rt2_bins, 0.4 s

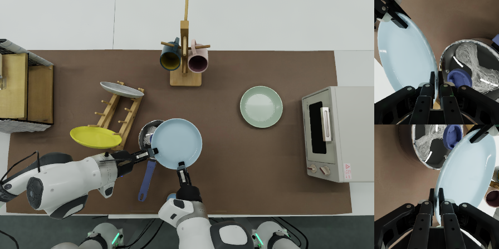R 378 15 210, 63 16 -76, 73 21 65, 9. L 430 116 213, 23 -61 -76, -25 72 -65, 7. Camera 453 -2 879, 11 0 -99, -1 -100 0

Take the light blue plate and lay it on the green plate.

0 128 127 127 129 129 127 254 130 129 128 127 129 129 163
